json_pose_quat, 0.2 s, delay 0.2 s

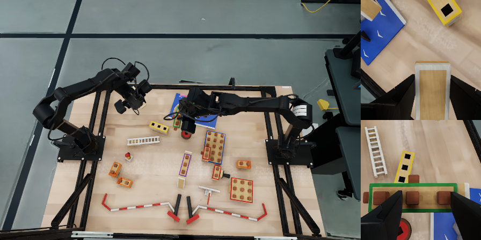R 123 23 183, 23 66 -72, 97 -18 14, 45. L 199 216 128, 3 -38 -93, -55 77 -33, 31. Camera -307 13 1034, 42 1 -91, 2 -100 0
{"right": {"position": [0.123, 0.023, 0.183], "rotation": [0.185, -0.696, -0.612, -0.327], "gripper": 0.045}, "left": {"position": [0.199, 0.216, 0.128], "rotation": [0.038, 0.282, -0.940, 0.188], "gripper": 0.031}}

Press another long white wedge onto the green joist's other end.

{"right": {"position": [0.125, 0.022, 0.185], "rotation": [0.200, -0.757, -0.538, -0.312], "gripper": 0.000}, "left": {"position": [0.195, 0.205, 0.142], "rotation": [0.066, 0.346, -0.910, 0.218], "gripper": 0.000}}
